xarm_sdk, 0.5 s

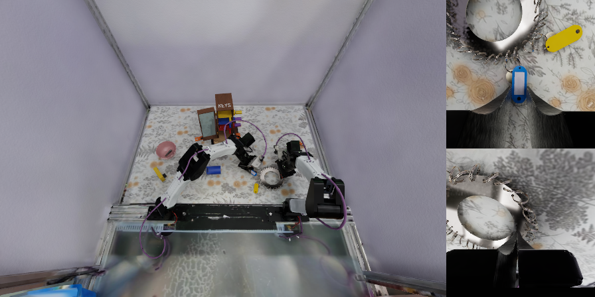R 197 -302 26, 19 14 -97, 30 -95 -8, 0. L 235 -140 19, -44 -60 -67, -79 62 -4, 22. Camera -173 -1 957, 51 2 -86, 1 -100 -2
right.set_servo_cartesian([197.4, -302.3, 26.4, -175.1, -12.8, 16.2])
right.set_gripper_position(0)
left.set_servo_cartesian([234.9, -140.2, 19.3, -176.7, -47.9, -130.6])
left.set_gripper_position(209)

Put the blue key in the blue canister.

right.set_servo_cartesian([178.4, -318.5, 9.7, -178.5, -6.6, 18.4])
left.set_servo_cartesian([222.7, -124.0, 21.4, -179.2, -46.8, -107.2])
left.set_gripper_position(0)
